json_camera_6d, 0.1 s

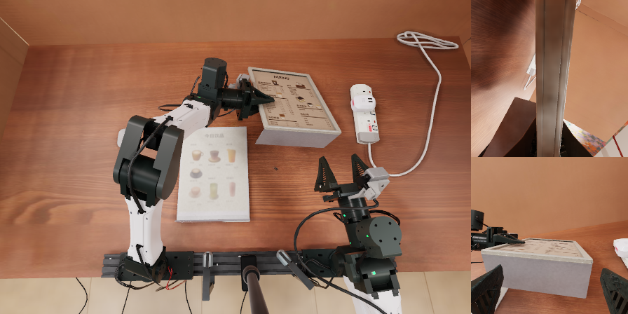R 245 9 608, -16 -93 32, 96 -8 26, 86. L 98 -157 738, 97 3 23, 19 -67 -72, 9. Camera 777, -1 -30 -95
{"right": {"position": [0.245, 0.009, 0.608], "rotation": [0.218, -0.349, -0.911, 0.963, -0.077, 0.260], "gripper": 0.086}, "left": {"position": [0.098, -0.157, 0.738], "rotation": [-0.131, -0.745, 0.654, 0.190, -0.666, -0.721], "gripper": 0.009}}

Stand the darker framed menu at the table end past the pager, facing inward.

{"right": {"position": [0.245, 0.009, 0.608], "rotation": [0.218, -0.349, -0.912, 0.963, -0.077, 0.260], "gripper": 0.086}, "left": {"position": [0.092, -0.166, 0.708], "rotation": [-0.090, -0.798, 0.597, 0.160, -0.603, -0.782], "gripper": 0.000}}
